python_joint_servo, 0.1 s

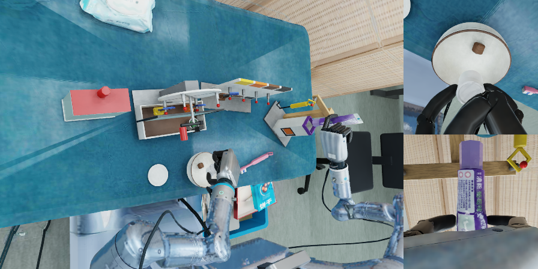R joints 32 -70 -19 -84 -82 104 -96, 408 -411 281, 77 -61 -19, 63 78 5, 39, tips -9 95 118, -25 126 143, -25 80 84, -39 82 69, -57 80 61. L joints -50 -94 -22 -124 19 57 105, 266 -7 103, -32 -23 -92, 60 -80 -1, 30, tips 27 93 115, 56 117 140, 46 80 85, 53 84 62, 67 80 48. Camera 347 493 797, 4 -56 -83, -4 -83 55
right.servo_j([0.552, -1.217, -0.334, -1.469, -1.435, 1.811, -1.684])
right.gripper.move(0.039)
right.move_thumb(-0.009, 0.095, 0.118)
right.move_index(-0.025, 0.126, 0.143)
right.move_middle(-0.025, 0.080, 0.084)
right.move_ring(-0.039, 0.082, 0.069)
right.move_little(-0.057, 0.080, 0.061)
left.servo_j([-0.866, -1.642, -0.378, -2.162, 0.340, 0.987, 1.839])
left.gripper.move(0.030)
left.move_thumb(0.027, 0.093, 0.115)
left.move_index(0.056, 0.117, 0.140)
left.move_middle(0.046, 0.080, 0.085)
left.move_ring(0.053, 0.084, 0.062)
left.move_little(0.067, 0.080, 0.048)

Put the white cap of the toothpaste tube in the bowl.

right.servo_j([0.534, -1.240, -0.342, -1.419, -1.431, 1.801, -1.695])
right.gripper.move(0.000)
right.move_thumb(-0.009, 0.094, 0.119)
left.servo_j([-0.845, -1.647, -0.354, -2.149, 0.401, 0.962, 1.845])
left.gripper.move(0.000)
left.move_thumb(0.027, 0.093, 0.116)
left.move_index(0.056, 0.116, 0.140)
